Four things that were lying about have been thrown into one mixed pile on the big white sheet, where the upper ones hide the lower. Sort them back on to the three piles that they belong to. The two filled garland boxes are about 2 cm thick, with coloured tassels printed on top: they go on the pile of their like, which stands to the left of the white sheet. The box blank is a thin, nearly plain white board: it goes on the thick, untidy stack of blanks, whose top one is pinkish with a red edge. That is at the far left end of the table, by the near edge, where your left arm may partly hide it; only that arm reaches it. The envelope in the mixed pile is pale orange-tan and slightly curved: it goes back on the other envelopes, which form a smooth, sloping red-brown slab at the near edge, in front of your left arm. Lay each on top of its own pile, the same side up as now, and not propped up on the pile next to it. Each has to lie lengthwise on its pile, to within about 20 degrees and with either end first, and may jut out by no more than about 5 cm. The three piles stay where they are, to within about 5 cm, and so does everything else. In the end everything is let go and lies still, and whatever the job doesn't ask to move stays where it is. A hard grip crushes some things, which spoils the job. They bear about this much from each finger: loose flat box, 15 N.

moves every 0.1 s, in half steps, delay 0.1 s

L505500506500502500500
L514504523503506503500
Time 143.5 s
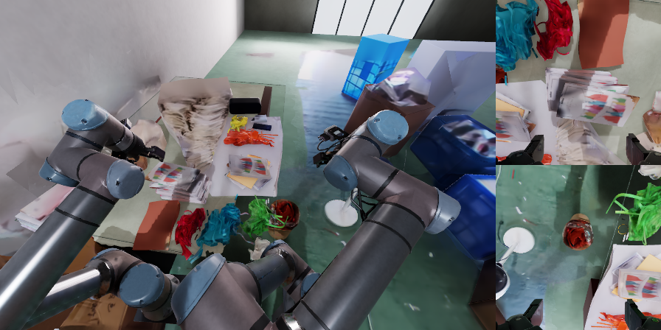C546 R578626373502588548400500506087 L409627383503589546400499508088

L530508550504516508500
L552516582508526513500
L577526613510536520500
L604538640515546526500
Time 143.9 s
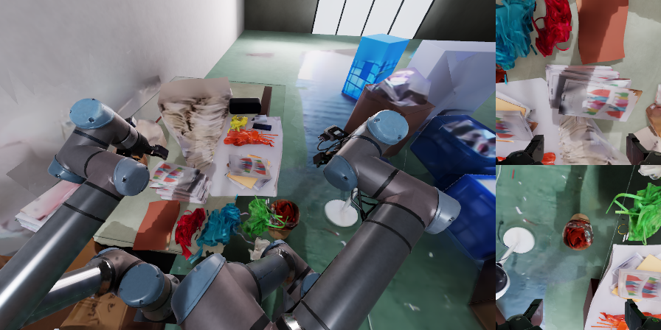C546 R578626373502588548400500506087 L412628388503588547401497513088

L633550662517554531500
L660566677523562534500
L685582683525568540500
L651568640519554531500
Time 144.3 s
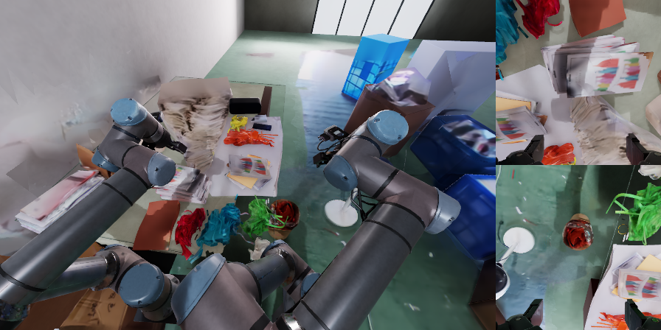C546 R578626373502588548400500506087 L427633407503585552407483533088

L667582635521558534500
L685596630524562537500
L715618629527570542500
L676598600523556534500
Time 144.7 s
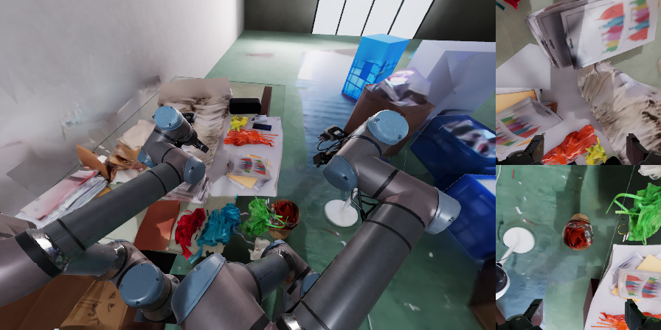C546 R578626373502588548400500506087 L447643425505581559421467552088

L690614588524558537500
L699628574527560540500
L720648562530566543500
L675622543525554535500
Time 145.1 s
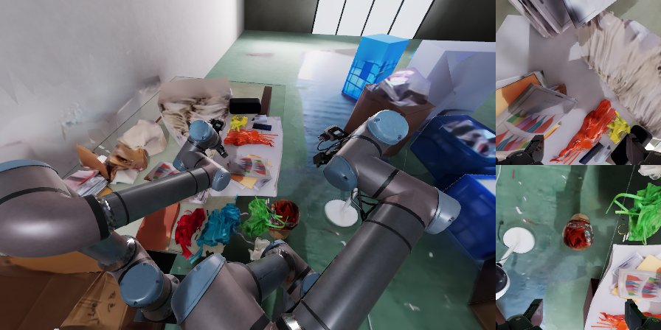C546 R578626373502588548400500506087 L470656437509575565443450565088

L680632528526554538500
L677640510528554538500
L681652497529556541500
L680660482531558541500
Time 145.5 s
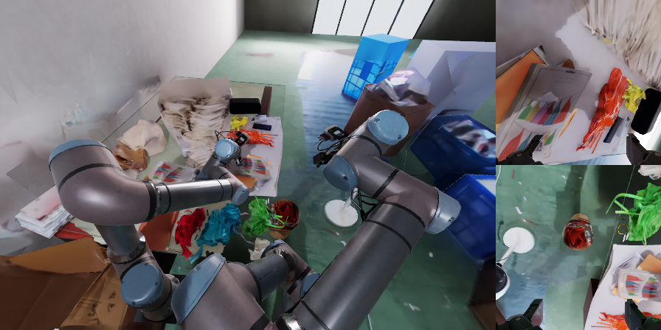C546 R578626373502588548400500506087 L493673441513569571469435569088

L668658467531554541500
L647648459530550539500
L626634454527544534500
L601614454524536529500
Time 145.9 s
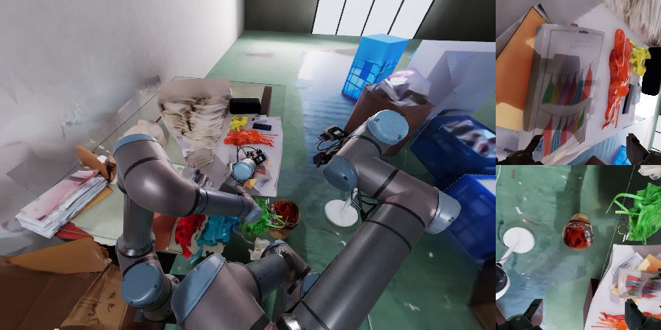C546 R578626373502588548400500506087 L513691439519563576496424564088

L577592457520530523500
L555568467514522517500
L534544477509514511500
L519526487505508506500
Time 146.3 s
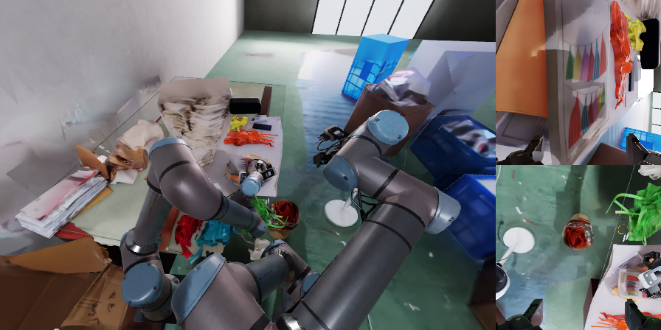C546 R578626373502588548400500506087 L523703434523558578513419557088

L511514493
L506506495
L503504497
hold
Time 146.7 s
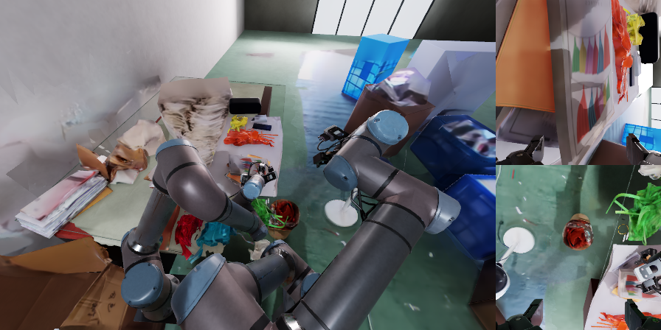C546 R578626373502588548400500506087 L525705433524558578515418555088

hold
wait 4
L501510504500502500479
L501522509500504500479
L504532514500506500479
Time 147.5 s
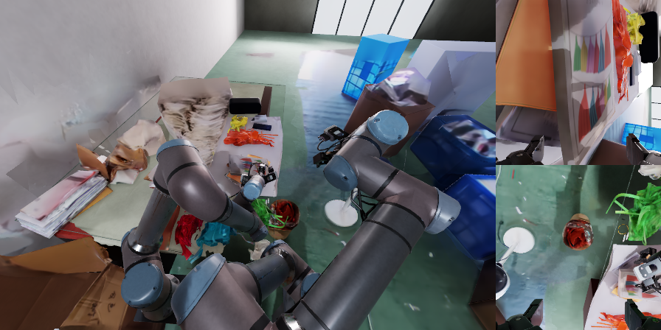C546 R578626373502588548400500506087 L525706432524558578516418555088

L503538518500508500490
L505542518502508501492
L503534516502508501500
L505526523
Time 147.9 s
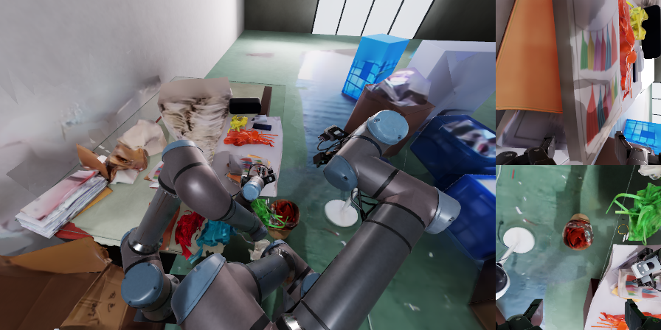C546 R578626373502588548400500506087 L526710434526558577518418555067

L509520530
L511514537
L513512540
L513510544
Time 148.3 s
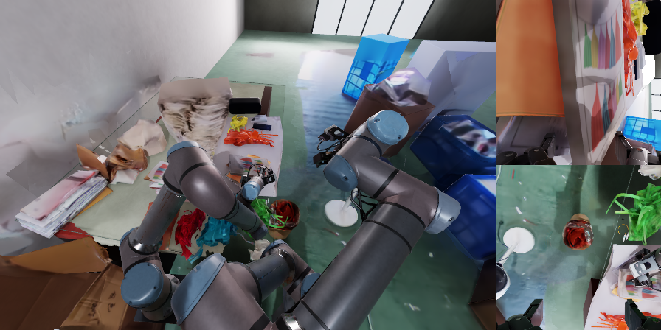C546 R578626373502588548400500506087 L527713437528557577519418554067

L515510547
L511508537
L508506528
L506504521
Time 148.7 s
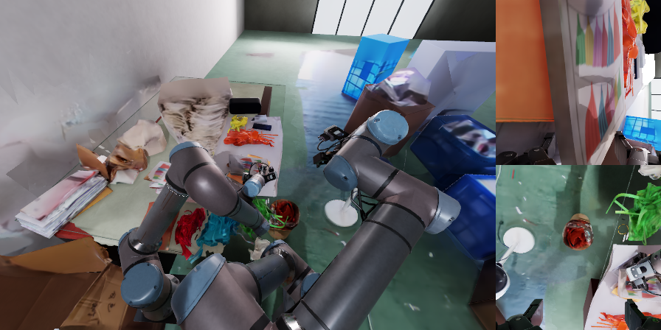C546 R578626373502588548400500506087 L529714441528557577519418554067

L503492511505498497485
L498478506511498497485
L497472501512498495485
L498464499516500495490
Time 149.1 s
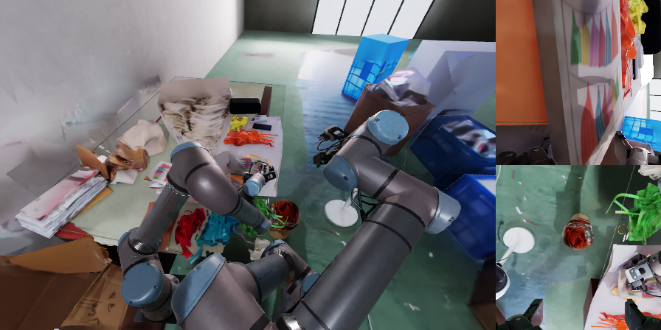C546 R578626373502588548400500506087 L529714443528555578518417552061

L499462497519500493460
L500458500519500493460
L501456504519500493460
L503456509514500494460
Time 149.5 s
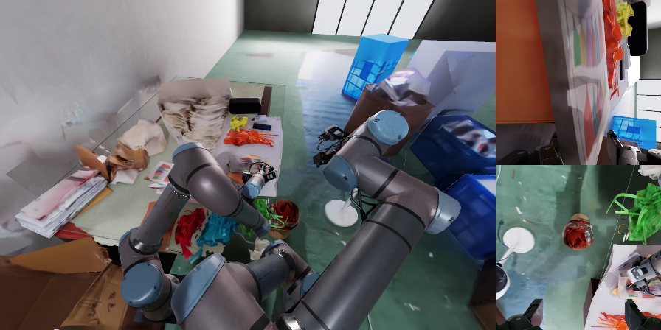C546 R578626373502588548400500506087 L529708443529548583516412545039

L506456514509500497461
L506466514507500498476
L506466514504500499478
L504464514503500499479
